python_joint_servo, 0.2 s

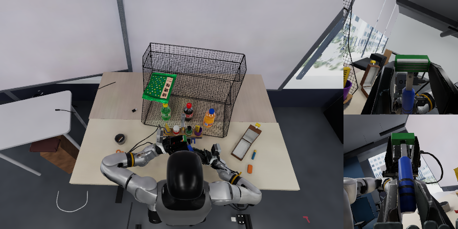R joints -7 -60 41 -23 88 -27 58, 193 -51 208, 19 82 54, 93 3 -38, 16. L joints -66 75 -87 -38 -104 -36 -31, 217 -10 273, 18 -91 38, -92 -2 39, 35. Camera -150 38 1027, 55 1 -83, 0 -100 -1
right.servo_j([-0.116, -1.039, 0.712, -0.399, 1.537, -0.464, 1.012])
right.gripper.move(0.016)
left.servo_j([-1.155, 1.306, -1.510, -0.666, -1.822, -0.631, -0.537])
left.gripper.move(0.035)

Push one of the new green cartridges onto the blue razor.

right.gripper.move(0.000)
left.servo_j([-1.116, 1.279, -1.506, -0.659, -1.762, -0.643, -0.511])
left.gripper.move(0.000)
